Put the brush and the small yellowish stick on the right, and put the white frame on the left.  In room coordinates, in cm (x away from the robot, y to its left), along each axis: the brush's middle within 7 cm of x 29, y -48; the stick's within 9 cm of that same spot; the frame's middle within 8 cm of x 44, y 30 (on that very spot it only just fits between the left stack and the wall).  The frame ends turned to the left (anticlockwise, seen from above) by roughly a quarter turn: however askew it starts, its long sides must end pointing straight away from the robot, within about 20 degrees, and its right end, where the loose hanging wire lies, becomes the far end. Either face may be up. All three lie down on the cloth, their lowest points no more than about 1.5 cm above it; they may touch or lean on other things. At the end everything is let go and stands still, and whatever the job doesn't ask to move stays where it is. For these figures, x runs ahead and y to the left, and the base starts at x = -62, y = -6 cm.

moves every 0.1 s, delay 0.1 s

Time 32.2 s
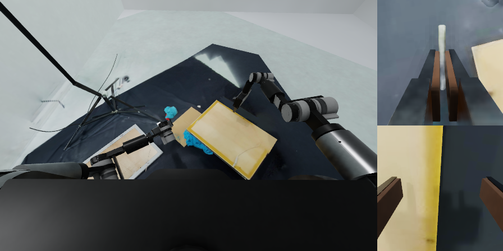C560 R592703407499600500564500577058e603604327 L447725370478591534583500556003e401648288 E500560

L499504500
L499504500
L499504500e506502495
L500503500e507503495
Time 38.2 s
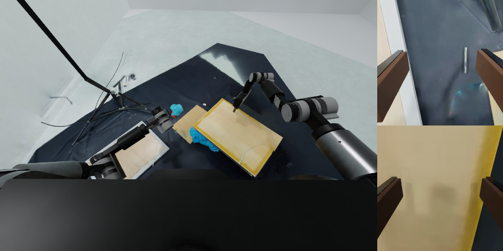C560 R592703407499600500564500577058e603604327 L447700371485594531581493559050e400648288 E500560

L499512507499492482500e494510484
L495511510500490480500e493511481
L489509514501487478500e493511478
L481506517503485477500e494512476
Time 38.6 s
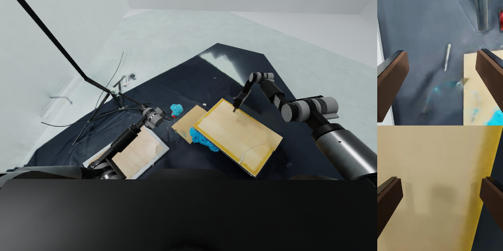C560 R592703407499600500564500577058e603604327 L445704376512594531563468571049e398653280 E500560

L471503520505483477500e494512473
L459500523507480477500e494511472
L444496524509477479500e494511470
L428493521511475481500e495510469
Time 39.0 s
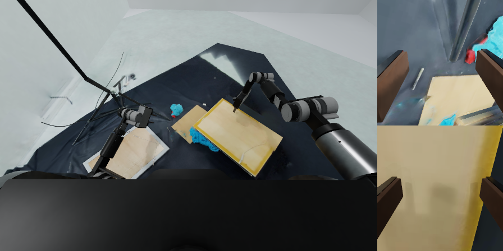C560 R592703407499600500564500577058e603604327 L428703387532581549524443579049e395657267 E500560

L413491516513473484500e495509467
L398488508514472487500e496508467
L386485497515471490500e497506467
L377482484515470493500e498505467
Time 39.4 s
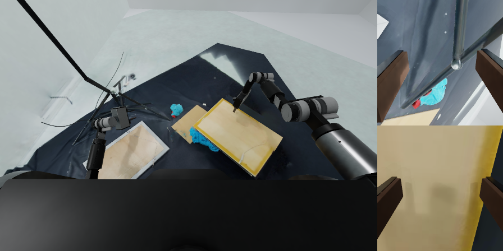C560 R592703407499600500564501577058e603604327 L384697392520560577478426563049e393660253 E500560

L373478470515470497500e499504468
L373474457515471501500e499503468
L375470444515472502500e500502470
L384466435514473505500e501501472
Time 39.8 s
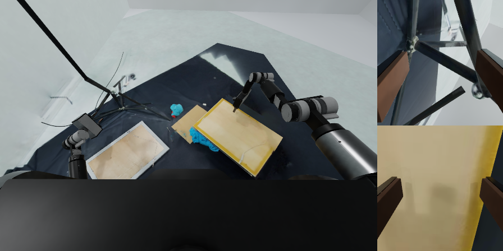C560 R592703407499600500564501577058e603604327 L328684374482539590456415528049e393661240 E500560

L398464430512475507500e501500474
L411463428511478507500e501499477
L427465431509481507500e501499481
L442467438507484507500e501499484
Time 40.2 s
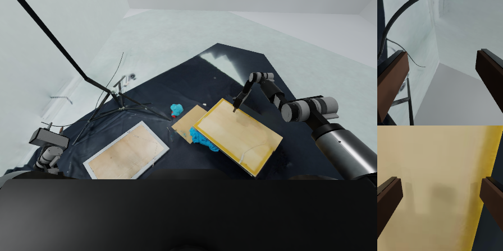C560 R592703407499600500564501577058e603604327 L288668344449520583461408498049e394661230 E500560

L457472449506488506500e501499487
L471479463504491505500e501500491
L484488479502495503500e501500495
L494495492e500500498
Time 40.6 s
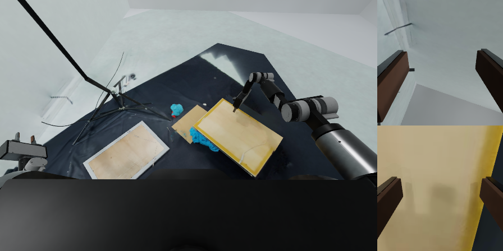C560 R592703407499600500564501577058e603604327 L274659328436511576468406487049e394660226 E500560

L499499498
hold
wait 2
L496504496498500502500e497500496
L486518486491499506500e486499483
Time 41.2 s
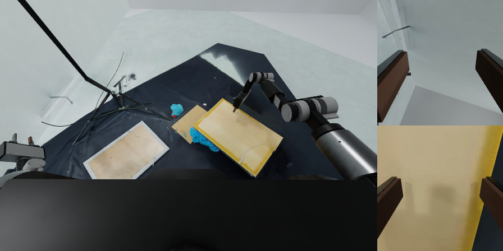C560 R592703407499600500564501577058e603604327 L273659327436511576470405488049e391660222 E500560

L473534472482499513500e472496466
L464545460473502520500e460490452
L460551449467506525500e449482441
L459553441462511530500e441470434
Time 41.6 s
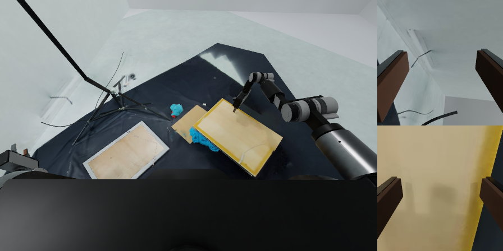C560 R592703407499600500564501577058e603604327 L261675313433518572493402519049e379656209 E500560

L465555435458517531500e437458434
L475557430455525531500e434447438
L485557422455532527500e436439448
L494558410454536521500e438433459
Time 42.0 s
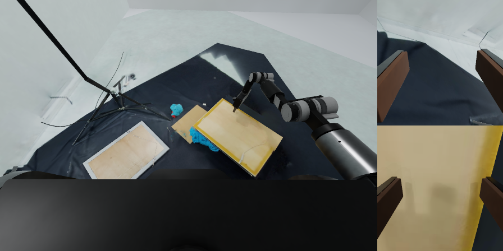C560 R592703407499600500564501577058e603604327 L248702280448540576556449565049e349633181 E500560

L502555398455538514500e442432472
L506545389458537507500e448435484
L506531387462532502500e456442494
L504516397467526499500e466453500
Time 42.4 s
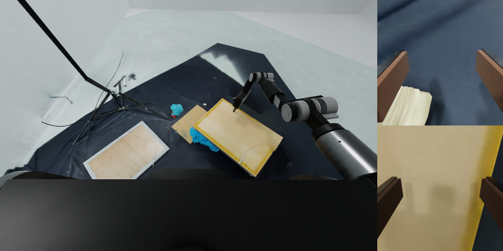C560 R592703407499600500564501577058e603604327 L250721233480579558592495539049e327608172 E500560

L501505419475518498500e477467502
L500499452486509498500e487482502
L500499483495503499500e495493501
L500500497
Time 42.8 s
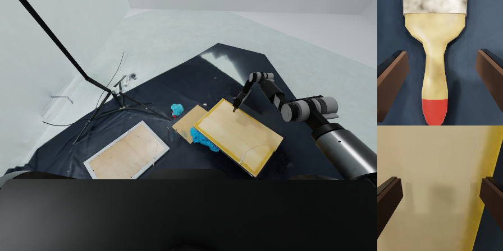C560 R592703407499600500564501577058e603604327 L251723210491592539597500523049e319596172 E500560

hold
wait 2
L499502501
L499503501
L499503501
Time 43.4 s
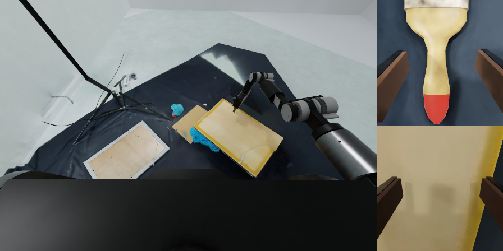C560 R592703407499600500564501577058e603604327 L250723210491592539597500523049e319596172 E500560

L499502501
L499502501
L500503500
L500503500
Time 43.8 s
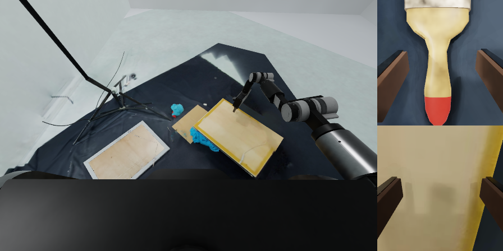C560 R592703407499600500564501577058e603604327 L250724210491592539597500523049e319597173 E500560

L499502501
L499502501
L499503501
L499503501
